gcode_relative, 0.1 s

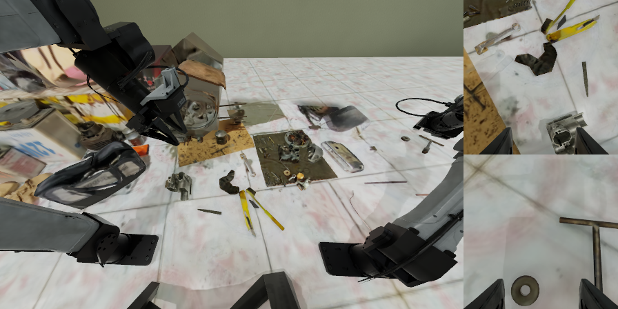R 453 -805 74, 47 -49 -74, -72 -69 0, 52. L 228 153 240, -10 -55 -83, -98 17 1, 44. Camera -13 4 464, 62 4 -78, 4 -100 -2

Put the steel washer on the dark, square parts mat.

T1 G91 G1 X0.4 Y0.1 Z0.1 A0.0 B0.0 C0.0 S52.6
T2 G91 G1 X0.0 Y0.0 Z0.0 A0.0 B0.0 C0.0 S44.4
